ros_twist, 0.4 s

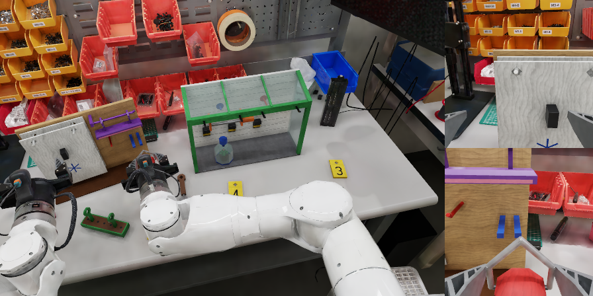R 582 201 122, 92 28 -27, 29 -96 2, 54. L 505 438 211, 93 33 -16, 33 -94 0, 82. Camera -8 10 774, 69 -3 -73, -8 -100 -3

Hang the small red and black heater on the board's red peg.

right_twist: {linear: {x: 0.025, y: 0.107, z: 0.002}, angular: {x: 0.00, y: 0.00, z: 0.06}}
right_gripper: {position: 0.013}
left_twist: {linear: {x: 0.000, y: 0.000, z: 0.000}, angular: {x: 0.00, y: 0.00, z: 0.00}}
left_gripper: {position: 0.083}
